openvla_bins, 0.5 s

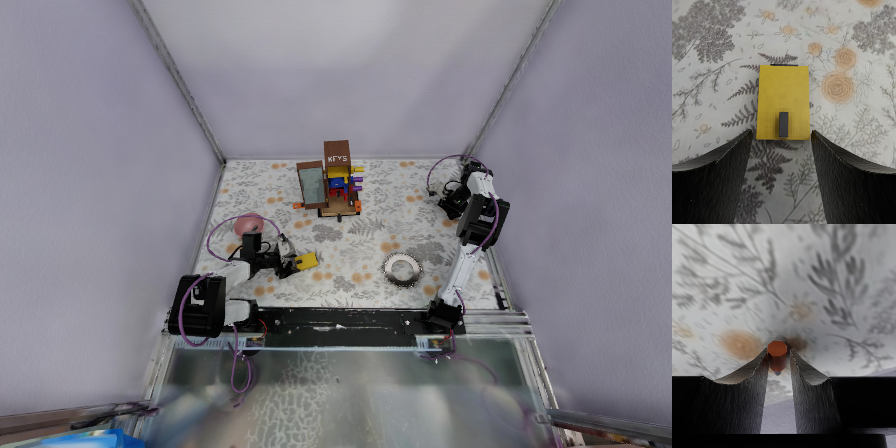R 480 -38 1107, -16 41 90, 48 -76 43, 24. L -149 145 1000, 85 -1 52, 32 80 -50, 60. Camera 957, -2 -51 -86

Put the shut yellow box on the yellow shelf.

128 127 128 129 129 127 0 129 128 128 127 128 127 33
